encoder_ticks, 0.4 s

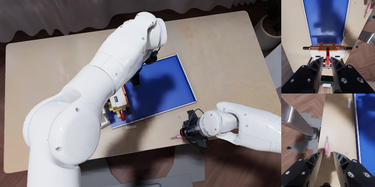R joints 1 -22 -36 -118 23 27 39, 295 -188 49, 0 27 -96, 99 14 4, 31. L joints -25 -99 51 -53 -56 50 -78, 487 33 238, -5 27 -96, -98 -18 0, 18. Camera 172 15 999, 31 -4 -95, -14 -99 0
2057,1798,1633,707,2312,2352,2490,31,1769,918,2629,1444,1414,2620,1166,18

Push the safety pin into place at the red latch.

2026,1799,1663,723,2319,2372,2509,31,1769,918,2629,1444,1414,2620,1166,19
